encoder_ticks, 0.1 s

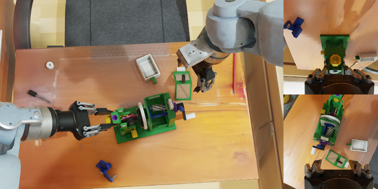R joints 29 50 -89 94 17 -18 -46, 445 -135 156, 2 17 -99, 88 46 9, 72. L joints 63 -74 -28 -93 -159 -5 -76, 362 58 104, 16 -78 -60, 98 19 0, 30. Camera 102 -2 1099, 31 -2 -95, -5 -100 0
2382,2612,1031,3116,2236,1844,1522,72,2767,1204,1731,991,234,1990,1178,30

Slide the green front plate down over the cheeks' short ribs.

2382,2612,1031,3116,2236,1844,1522,72,2764,1204,1731,1002,230,1997,1177,19
